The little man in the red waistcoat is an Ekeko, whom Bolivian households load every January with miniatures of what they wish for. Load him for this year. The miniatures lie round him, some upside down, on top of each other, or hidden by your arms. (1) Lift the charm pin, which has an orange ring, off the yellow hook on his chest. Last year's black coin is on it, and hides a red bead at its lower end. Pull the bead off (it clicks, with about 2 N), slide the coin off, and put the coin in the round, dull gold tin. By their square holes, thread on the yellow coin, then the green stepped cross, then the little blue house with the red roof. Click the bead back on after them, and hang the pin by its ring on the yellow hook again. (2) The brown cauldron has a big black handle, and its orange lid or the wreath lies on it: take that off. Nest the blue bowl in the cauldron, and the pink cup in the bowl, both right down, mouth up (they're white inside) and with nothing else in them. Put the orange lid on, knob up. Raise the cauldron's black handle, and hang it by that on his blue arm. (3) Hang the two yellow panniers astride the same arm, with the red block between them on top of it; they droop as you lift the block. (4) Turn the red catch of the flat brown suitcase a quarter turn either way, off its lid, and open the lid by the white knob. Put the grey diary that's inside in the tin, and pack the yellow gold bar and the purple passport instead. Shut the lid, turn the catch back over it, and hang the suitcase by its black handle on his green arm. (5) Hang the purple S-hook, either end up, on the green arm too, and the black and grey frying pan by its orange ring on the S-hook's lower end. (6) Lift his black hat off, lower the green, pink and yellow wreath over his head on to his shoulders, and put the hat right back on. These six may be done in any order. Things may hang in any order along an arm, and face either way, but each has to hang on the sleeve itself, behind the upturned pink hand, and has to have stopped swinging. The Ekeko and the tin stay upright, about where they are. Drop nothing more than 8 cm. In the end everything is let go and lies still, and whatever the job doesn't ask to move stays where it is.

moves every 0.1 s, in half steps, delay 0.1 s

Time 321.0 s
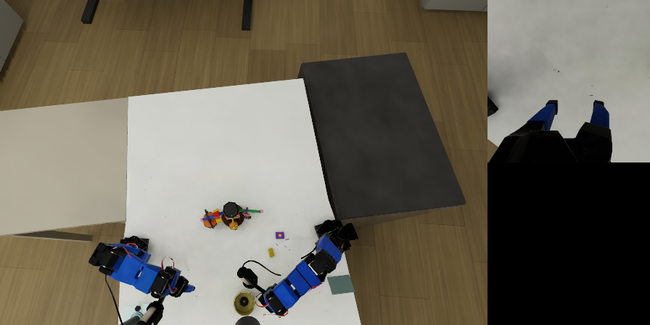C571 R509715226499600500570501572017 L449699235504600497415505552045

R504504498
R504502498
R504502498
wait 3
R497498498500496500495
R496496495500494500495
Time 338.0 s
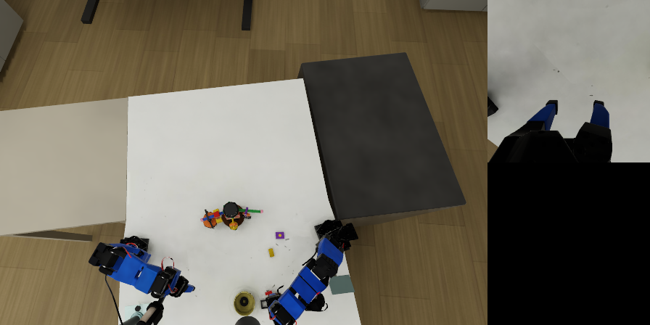C571 R517709220497600497518498402022 L449699235504600497415505552045

R503486488495498504500
R503484488494498506500
R502486489494496506500
R502486489494496506500
R503490492
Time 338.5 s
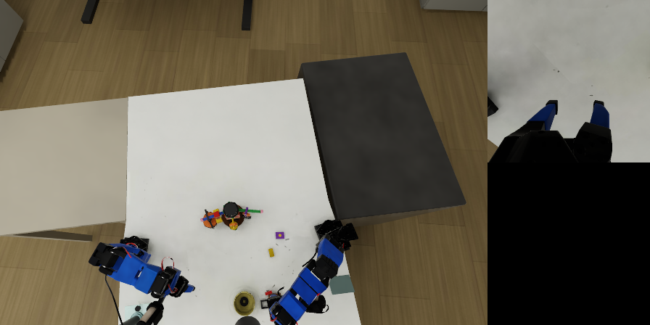C571 R518708220497600497518498402022 L449699235504600497415505552045

R500492496
R499496497
hold
hold
R492504502499510502500
R482510506497520501500
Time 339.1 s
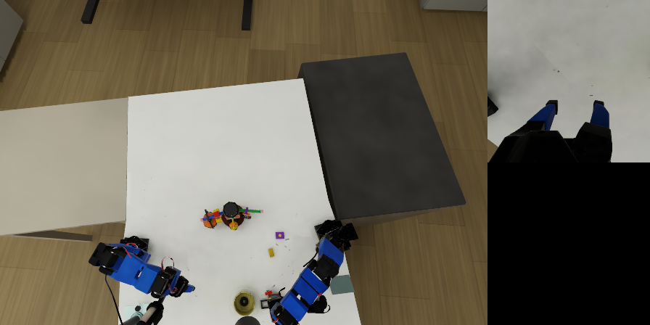C571 R518707219496600496517497402022 L449699235504600497415505552045

R485518505500514500500
R492522505502504497500
R496520507
R495512504
R495510504501504498500
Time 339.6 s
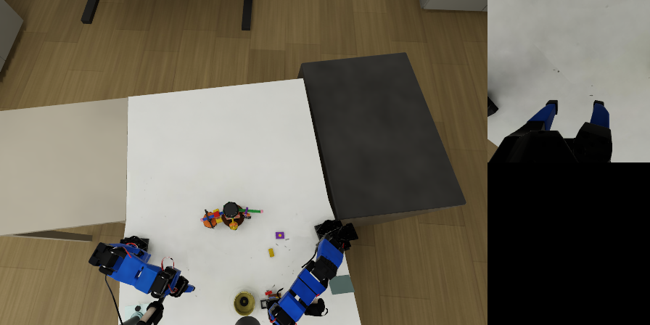C571 R516710218495600495513495401022 L449699235504600497415505552045

R497514505504502498500
R497516505505502496500
R495518504
R494510506
R494504506
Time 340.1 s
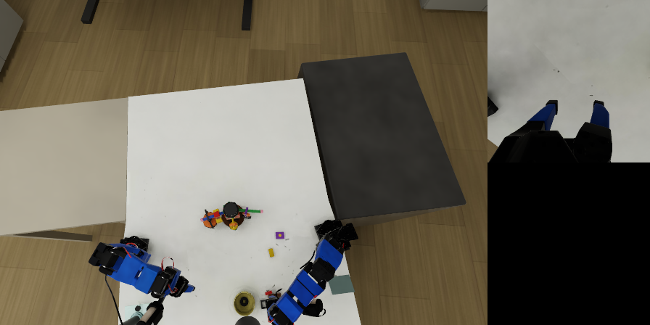C571 R517713218497600497513498401022 L449699235504600497415505552045

R495502504
R497502505
R495502504
R495502504
R497502505
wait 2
